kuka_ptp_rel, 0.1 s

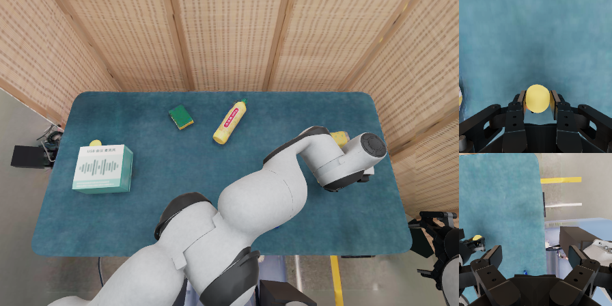R joints -12 -47 -17 -151 -14 105 24, 264 -427 344, 0 -2 -100, -100 -2 0, 85. L joints -39 59 -19 -65 18 122 -17, 491 -344 54, 0 -2 -100, -100 -7 0, 30. Camera 242 -3 881, 36 3 -93, 9 -100 1

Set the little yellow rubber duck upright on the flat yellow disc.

L: PTP_REL {A1 1.39, A2 -2.44, A3 0.03, A4 -3.71, A5 -0.46, A6 1.35, A7 -0.60}
L: GRIP(0.1)
